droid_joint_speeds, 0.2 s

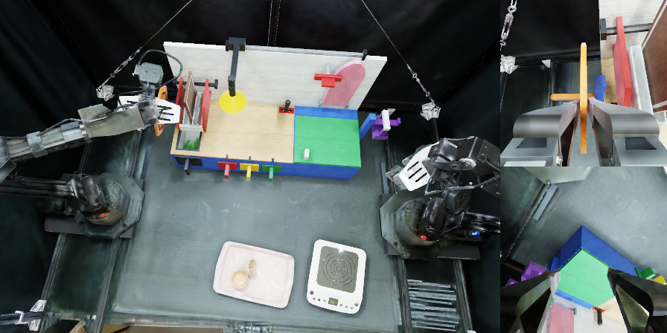R joints -24 -49 36 -6 90 -153, 85 -334 259, 20 15 -97, -63 78 -1, 49. L joints 29 -27 37 40 69 -67, 235 307 234, 63 9 -77, -2 -99 -14, 6. Camera -230 26 990, 38 1 -93, 6 -100 1

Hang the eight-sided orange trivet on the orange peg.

[0.00, 0.00, 0.00, 0.00, 0.00, 0.00, 0.18, -0.01, 0.00, 0.01, 0.00, 0.01, -0.03, 0.61]
